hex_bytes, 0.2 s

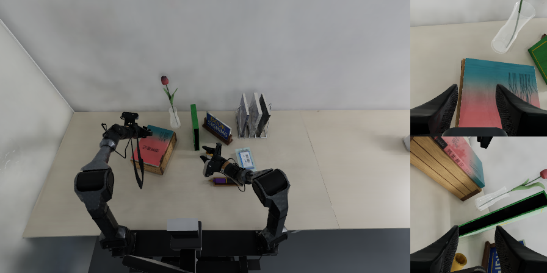R 6 916 478, -69 28 67, 22 -79 57, 47. L -298 892 588, 26 77 58, 96 -15 -24, 49. Camera 1043, 1 85 53, 100 -1 0

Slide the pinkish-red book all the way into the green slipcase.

8ED759A0A7F096A4A78506C075478864D7728217E5
